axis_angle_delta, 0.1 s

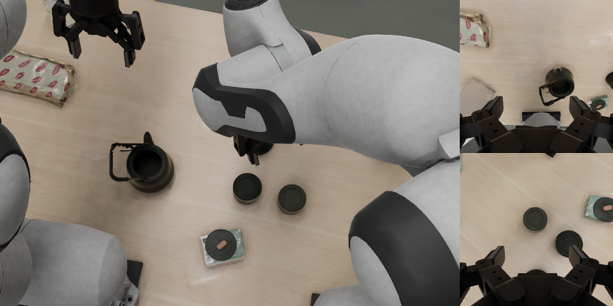R 290 -56 131, -31 -25 -92, -58 82 -2, 85. L 365 267 244, -34 0 -94, -2 -100 0, 85. Camera -57 -27 1050, 33 6 -94, 17 -99 0

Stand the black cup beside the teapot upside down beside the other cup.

right position: 0.1 -3.1 1.7; rotation: 0.63 -0.06 -0.77 3.1; gripper: 8.5
left position: 0.0 0.0 0.0; rotation: -0.55 0.68 0.48 0.1; gripper: 8.5
